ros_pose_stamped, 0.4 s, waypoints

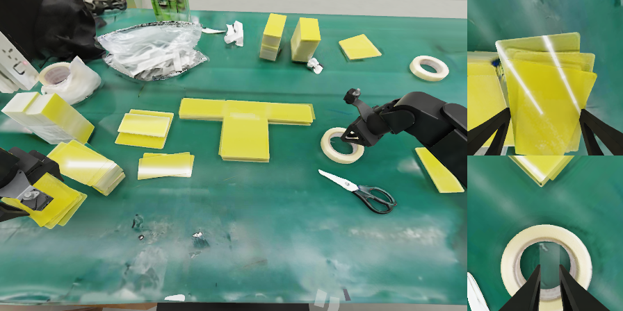R 569 -301 45, 26 25 -93, 68 -73 0, 20. L 350 411 110, -1 0 -100, -90 43 0, 78. Base. Camera 220 25 525, 49 -1 -87, 3 -100 2
right_pose: {position: {x: 0.5686, y: -0.3006, z: 0.0451}, orientation: {x: -0.914, y: -0.362, z: -0.169, w: 0.067}}
right_gripper: {position: 0.0201}
left_pose: {position: {x: 0.3503, y: 0.4109, z: 0.1098}, orientation: {x: 0.536, y: -0.844, z: -0.001, w: 0.002}}
left_gripper: {position: 0.0778}
base: {forward: 0.0000, left: 0.0000, turn_left: 0.000}

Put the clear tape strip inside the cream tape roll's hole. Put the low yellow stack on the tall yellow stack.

right_pose: {position: {x: 0.5697, y: -0.3009, z: 0.0344}, orientation: {x: -0.914, y: -0.362, z: -0.171, w: 0.067}}
right_gripper: {position: 0.0084}
left_pose: {position: {x: 0.3952, y: 0.4052, z: 0.1098}, orientation: {x: 0.521, y: -0.854, z: -0.003, w: 0.003}}
left_gripper: {position: 0.0662}
base: {forward: 0.0000, left: 0.0000, turn_left: -0.001}
